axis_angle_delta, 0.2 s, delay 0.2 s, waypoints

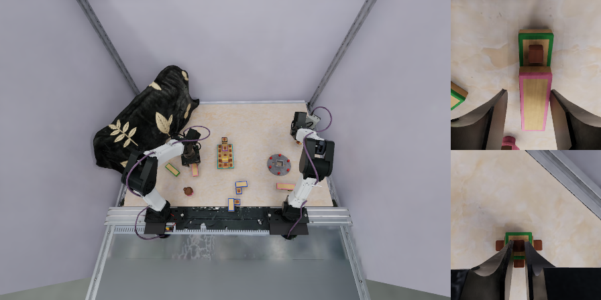R 433 -450 65, 44 -59 -67, -75 -65 8, 13. L 275 187 37, 22 5 -98, 18 -98 -1, 47. Camera -150 -21 979, 48 2 -88, 1 -100 -2

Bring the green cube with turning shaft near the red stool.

right position: -5.1 11.0 4.0; rotation: 0.09 -0.14 0.99 28.7; gripper: 0.0
left position: 0.0 1.5 4.0; rotation: 0.18 0.07 -0.98 25.7; gripper: 5.8
